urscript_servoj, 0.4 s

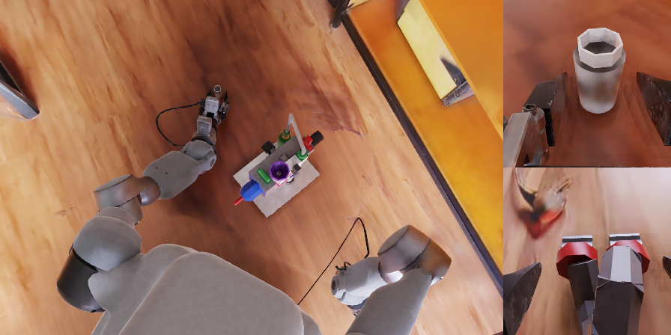R joints -5 76 -142 74 -40 37 -43, 94 -496 27, -30 -75 -59, -78 55 -31, 87. L joints 47 -68 12 -39 -51 -23 -20, 576 369 23, 86 27 -44, 30 -95 0, 50. Camera 122 3 1427, 19 10 -98, 46 -89 0
servoj([-0.0914, 1.3200, -2.4811, 1.2844, -0.6898, 0.6402, -0.7474]) # right
rq_move(35) # right
servoj([0.8255, -1.1937, 0.2151, -0.6848, -0.8982, -0.4032, -0.3546]) # left
rq_move(130) # left

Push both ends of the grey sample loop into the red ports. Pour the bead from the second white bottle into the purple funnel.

servoj([-0.0914, 1.3188, -2.4811, 1.2810, -0.6895, 0.6405, -0.7429]) # right
rq_move(166) # right
servoj([0.8152, -1.2010, 0.2126, -0.6678, -0.9009, -0.4042, -0.3570]) # left
rq_move(255) # left
